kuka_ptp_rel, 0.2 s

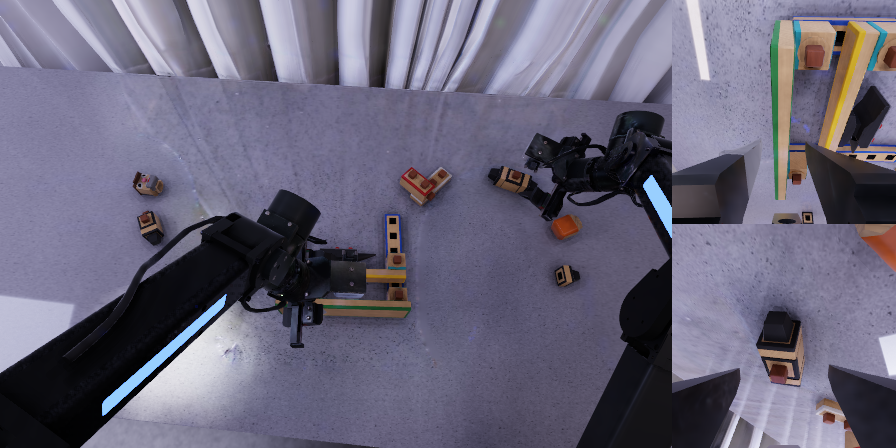R joints -21 145 120 -44 -28 -78, 553 -370 55, 44 35 -83, -83 52 -22, 66. L joints -28 107 71 -44 19 61, 301 35 103, -1 -34 -94, 100 0 -1, 38. Camera 150 -6 709, 42 3 -91, 2 -100 -2

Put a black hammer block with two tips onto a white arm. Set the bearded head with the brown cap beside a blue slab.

R: GRIP(64.8)
L: PTP_REL {A1 3.86, A2 -3.66, A3 -1.11, A4 -2.15, A5 0.02, A6 0.30}
L: GRIP(38.2)
